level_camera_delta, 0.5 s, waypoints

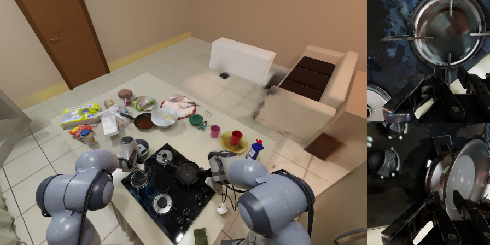R 111 1061 481, -60 76 24, -71 -65 28, 28. L -319 1082 544, 0 100 -1, -99 0 -11, 35. Camera 1139, 0 73 68, 100 0 0

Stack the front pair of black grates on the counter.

R492510500499500499499 L497509506502499500501
